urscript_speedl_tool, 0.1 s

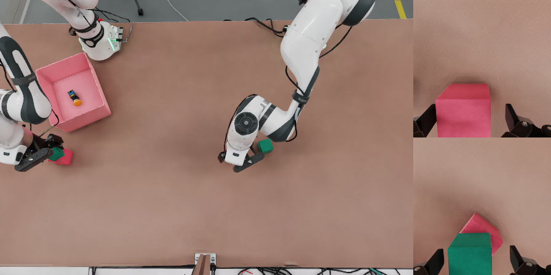R -654 973 276, 1 100 0, -81 0 -58, 89. L 99 1017 279, -1 100 -1, -88 -2 -48, 89. Camera 1062, -2 94 33, 100 2 0

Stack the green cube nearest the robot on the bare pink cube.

speedl(in_tool([-0.191, -0.132, -0.113, -0.02, -0.32, 0.00]), a=5) # right
rq_move(0) # right
speedl(in_tool([0.038, -0.204, -0.121, -0.03, 0.02, 0.44]), a=5) # left
rq_move(0) # left
